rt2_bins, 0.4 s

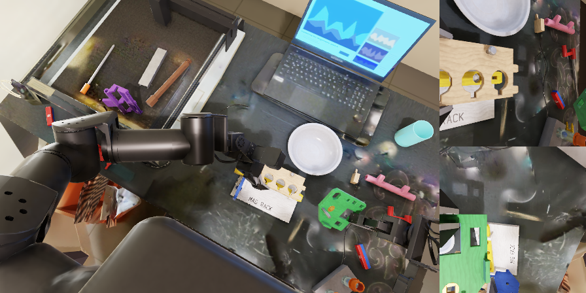R 349 -290 170, 2 55 -84, -16 83 54, 11. L 363 -48 89, 5 -70 -71, -100 -6 -1, 71. Camera 166 16 899, 24 13 -96, 49 -87 0

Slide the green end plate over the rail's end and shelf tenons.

0 134 135 130 139 88 167 255 128 128 128 128 128 128 182
